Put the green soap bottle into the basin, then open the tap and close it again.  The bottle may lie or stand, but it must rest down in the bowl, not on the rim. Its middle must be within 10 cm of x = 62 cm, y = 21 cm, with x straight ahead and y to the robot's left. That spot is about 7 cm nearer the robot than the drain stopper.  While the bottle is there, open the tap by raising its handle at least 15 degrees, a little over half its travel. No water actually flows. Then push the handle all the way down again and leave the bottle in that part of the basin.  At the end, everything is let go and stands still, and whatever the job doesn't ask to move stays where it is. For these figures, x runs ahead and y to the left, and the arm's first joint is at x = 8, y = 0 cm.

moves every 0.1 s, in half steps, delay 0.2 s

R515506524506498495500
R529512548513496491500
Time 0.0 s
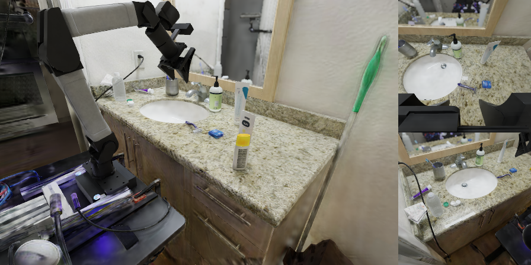C527 R481539441547572551573500432074

R544520567518492487500
R548538581516490488500
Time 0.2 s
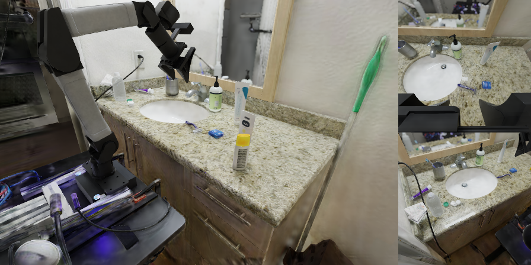C527 R483537443550569553573500432074

R549552588516488491500
R538550576511488495500
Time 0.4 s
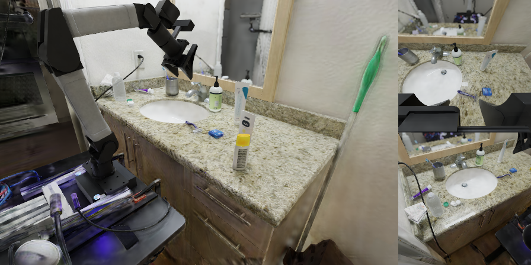C527 R487537447553562557573500432074

R535550576513488493500
R536544580515486489500
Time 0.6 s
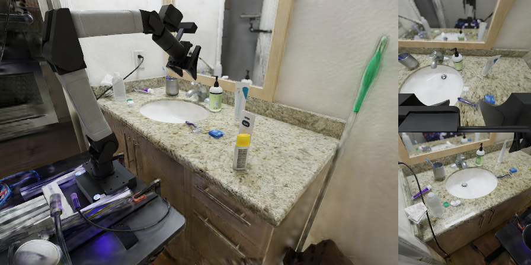C527 R490539453554559560574501433074

R543548590516484488500
R534552574510486493500
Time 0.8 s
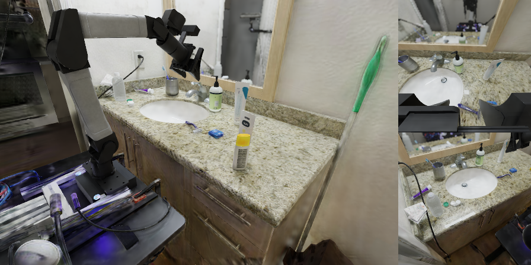C527 R493539457555554564575501434074

R534554574511486492500
R533552577513486491500
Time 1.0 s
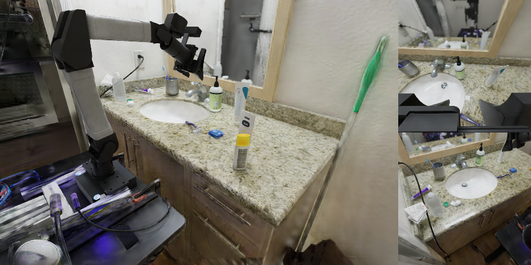C527 R497541463556549567577501436074

R539554588516484488500
R528554573510486493500
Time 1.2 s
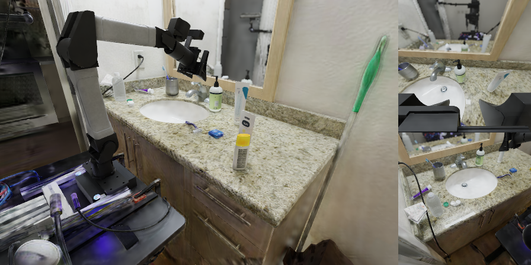C527 R500542468556544570577502437074

R526556570510486493500
R524552567510486493500
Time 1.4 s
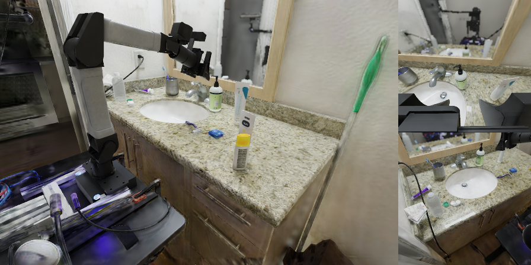C527 R504544474556539573579502438074

R525552566510486490500
R522558561507486493500
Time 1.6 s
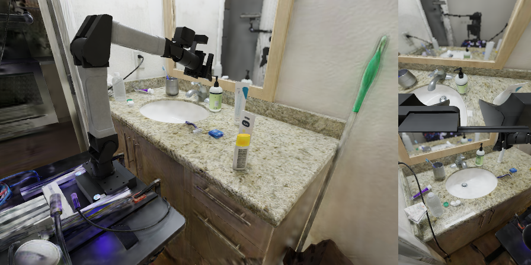C527 R507544478556534575580502440074

R516554553504486495500
R504548536502488499500
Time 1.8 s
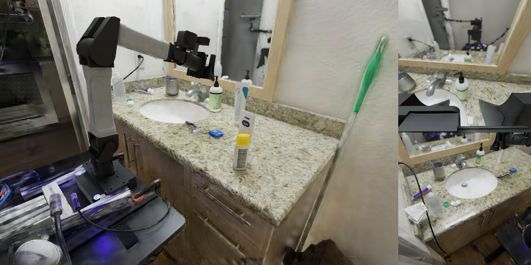C527 R509545482556529577581502441074

R502542533502490499500
R502538530502490499500
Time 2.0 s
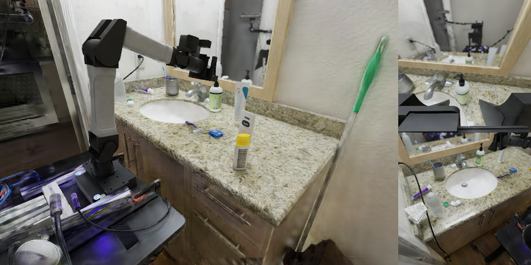C527 R511547484555527579581502442074

R502544530500490500500
R502550530497490502500
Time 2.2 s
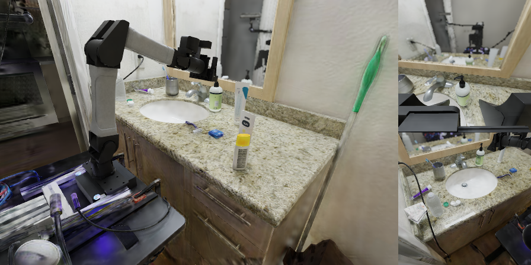C527 R512546486556524580582501443074

R501550529497490502500
R502544530497492500500
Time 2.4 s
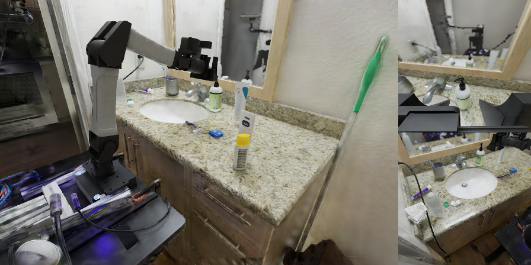C527 R512547487555523580582501443074

R504538529499492498500
R502532526499492498500
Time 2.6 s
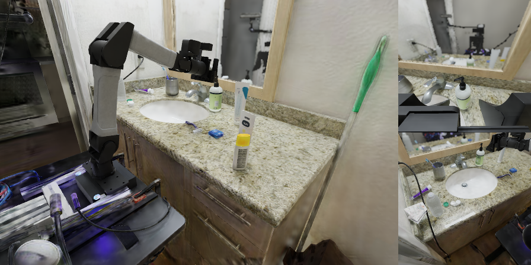C527 R513549488555523581583501444074

R498530521497492500500
R496528518496492501500
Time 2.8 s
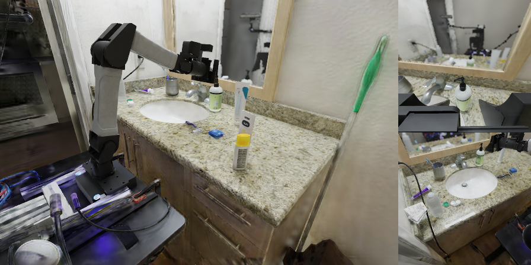C527 R513549489555522581583501444074

R494528516497492502500
R494530516495492504500
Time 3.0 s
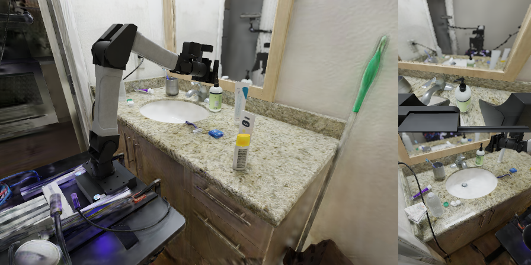C527 R514549489555521581583501444074

R494532516495492504500
R495530511494494502500
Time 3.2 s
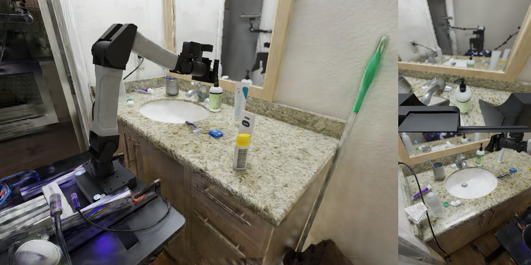C527 R514549490554521582583501445074

R495522506496496501500
R497510502
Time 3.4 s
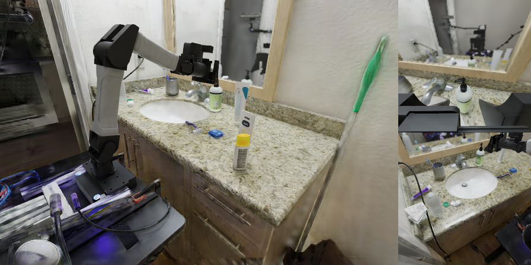C527 R513552491553522582584501446074

R498504501
R499504498
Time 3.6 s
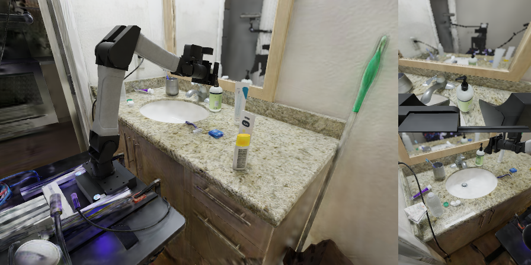C527 R513552491552523582585501447074

R500504497
R500504497
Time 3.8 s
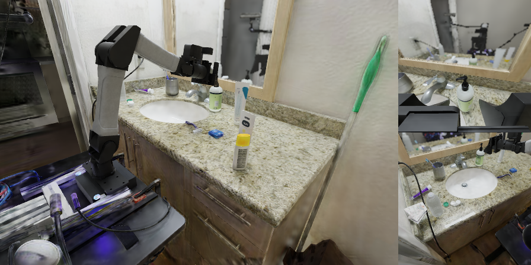C527 R513552492552522583585500447074

R499504498
R499506498
R500506497
R500506497
R500506497
R500506497
R512512516
R525518534
R534520547
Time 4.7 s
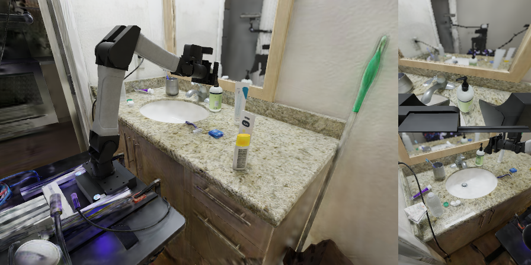C527 R513552492552522583585500447074

R535508549
R529492541
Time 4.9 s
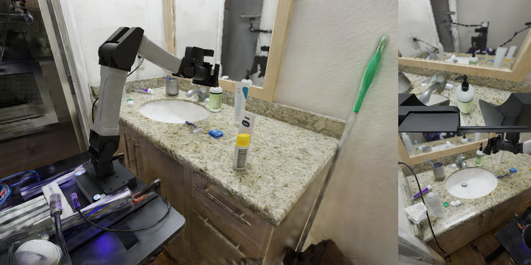C527 R515557495551525582585501447074

R524480530
R520480525
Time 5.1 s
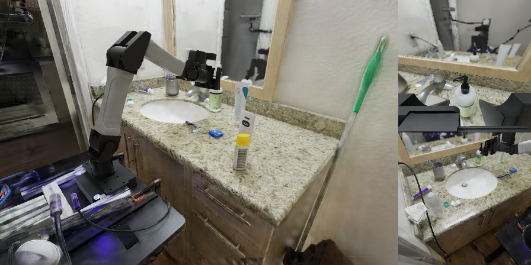C527 R518559499550525583585501448074

R518486519
R517492517
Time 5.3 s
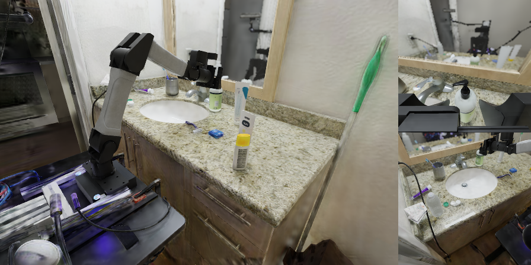C527 R519558501551523583585501448074

R516498516
R516500516
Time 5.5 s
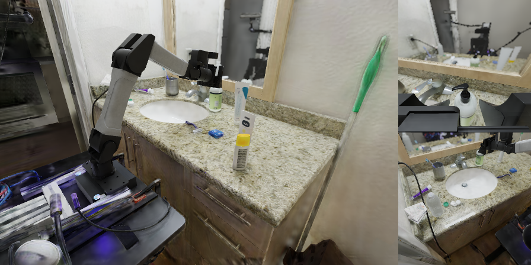C527 R520558502551522583585500448074

R516500516
R514498512
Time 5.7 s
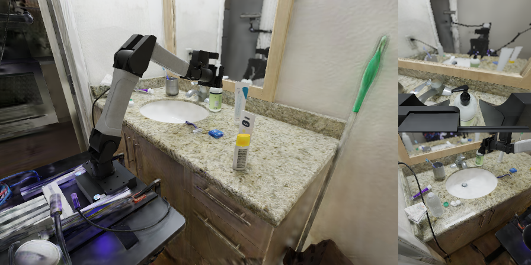C527 R521558503550522583586500448074

R510496507
R507496503
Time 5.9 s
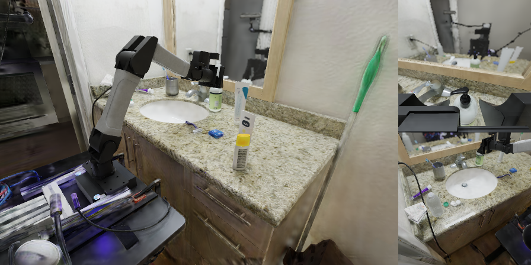C527 R521558505550522584586500448074

R506496501
R506496501498504504500
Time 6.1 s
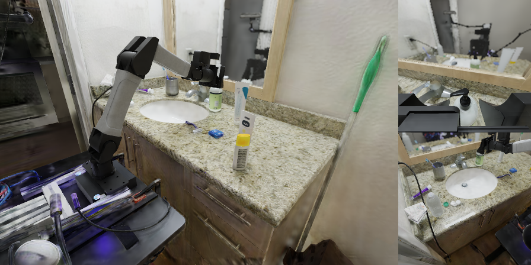C527 R522558505550522584586500448074

R506496501498504504500
hold
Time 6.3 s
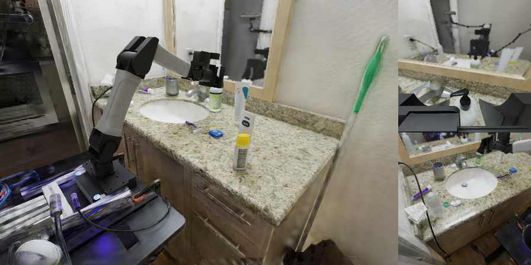C527 R522558505550521584586500448074

R502506496496504505500
R501512494496504505500
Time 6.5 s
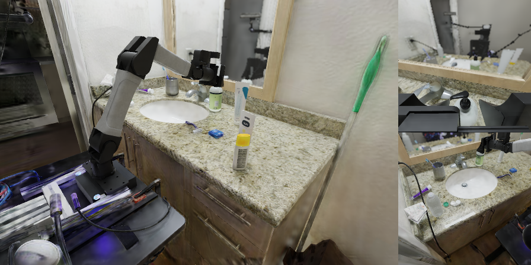C527 R522556506551521584586500448074

R502512496
R502506499
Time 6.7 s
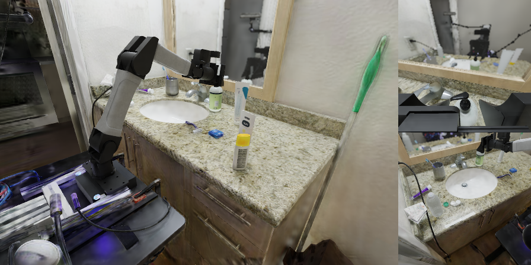C527 R522557505551522583585500448074

hold
hold
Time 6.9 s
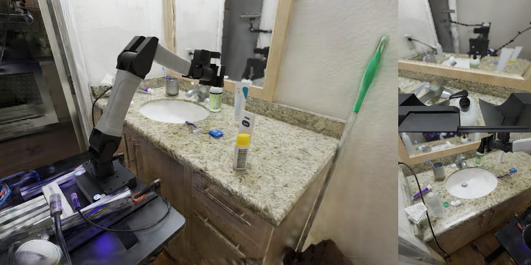C527 R522558505551524583585501447074

R500494500
R500492500
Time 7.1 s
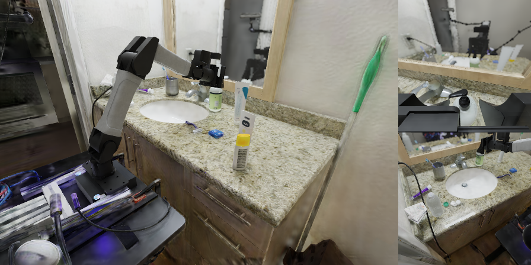C527 R522559505551524582585501447074

R500494500
R500494500
R500494500500498497460
R500494500500498497460
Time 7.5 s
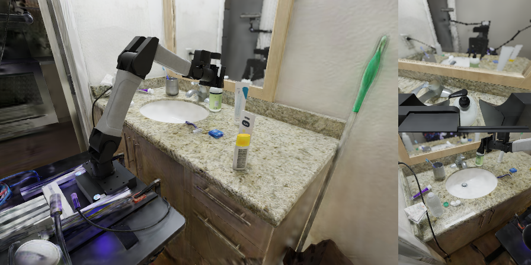C527 R522559505551524582585501447074

R500494500500498497460
R498496501502498499461
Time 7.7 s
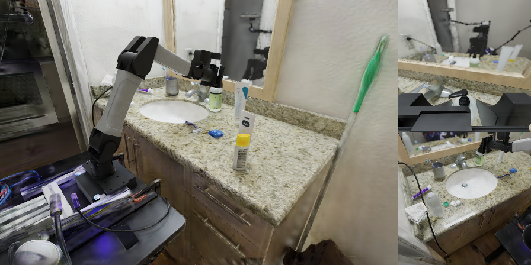C527 R522558505552524582584501446039

R500500500500498500477
R500500500500500500478
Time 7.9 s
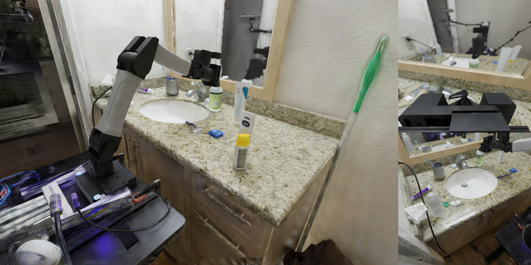C527 R522558505552524582584501447023

R500500500500500500479
R499500498500500500479
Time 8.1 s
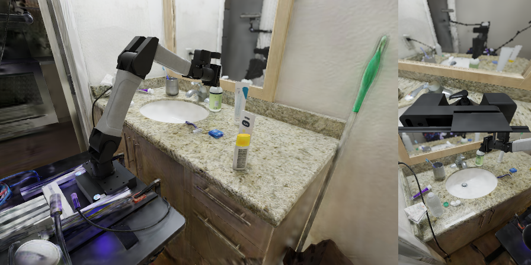C527 R522558505552524582584501447022

R500482500
R500464500
R500442500
R500422500
R501424502505500494490
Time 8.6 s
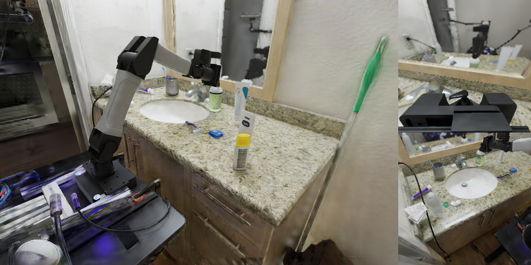C527 R522558505551527582584502446022

R504430502509500491490
R502442503509500491490
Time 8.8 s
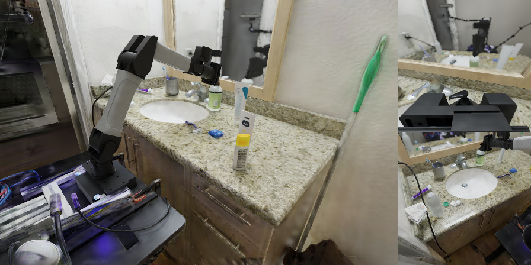C527 R522555505551529581584502446022

R503446500509500491490
R505438504512500489490
